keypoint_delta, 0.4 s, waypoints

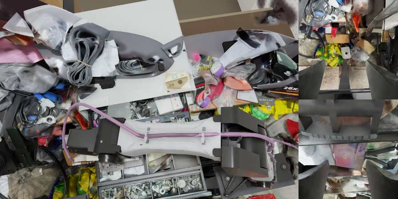R -64 697 126, -2 99 12, -15 -12 98, 61. L -346 571 107, -10 67 73, 98 -5 17, 68. Camera 1916, -3 93 37, 100 4 0

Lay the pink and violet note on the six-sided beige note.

R499479498498498521504503479 L500500500504500500495500499
